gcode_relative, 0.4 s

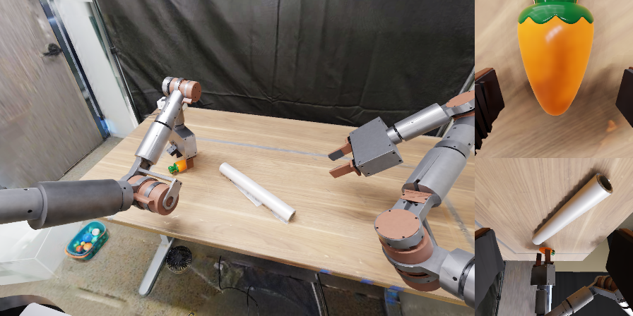R 665 -130 177, 0 67 -74, -100 1 0, 64. L 723 368 38, 0 1 -100, 60 80 1, 72. Base. Head 14 40. Camera 146 20 592, 74 18 -65, 24 -97 0

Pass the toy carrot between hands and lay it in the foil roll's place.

T1 G91 G1 X0.0 Y0.0 Z0.0 A0.0 B0.0 C0.0 S62.7
T2 G91 G1 X1.1 Y-2.2 Z-8.7 A-0.2 B-0.1 C0.2 S66.2
